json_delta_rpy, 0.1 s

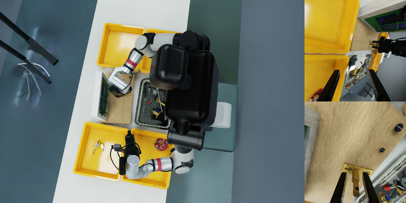R 369 -35 58, 0 0 -100, -86 -51 0, 31. L 269 247 144, 23 -67 -71, 24 -67 70, 63. Camera 127 276 1457, 3 -20 -98, -99 -14 0

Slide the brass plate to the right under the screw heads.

{"right": {"position": {"x": -0.5, "y": 0.0, "z": -1.3}, "grip": 0.50}}
